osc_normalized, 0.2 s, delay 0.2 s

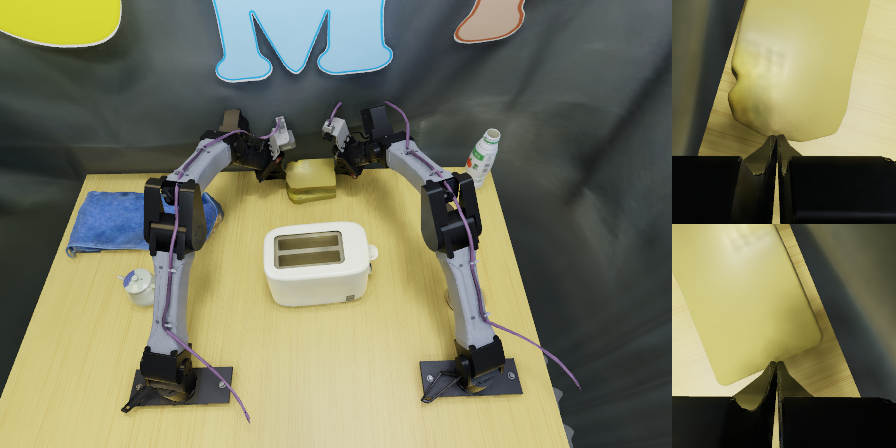R 541 -36 81, 32 74 -60, 93 -37 3, 0. L 535 108 72, 22 -76 -61, -96 -27 -2, 0. Camera -169 -14 923, 53 -2 -84, -3 -100 0

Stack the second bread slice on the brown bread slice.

[-0.004, -0.001, -0.021, -0.002, 0.004, 0.012, 1.00, -0.003, 0.000, -0.018, 0.002, 0.009, -0.004, 1.00]
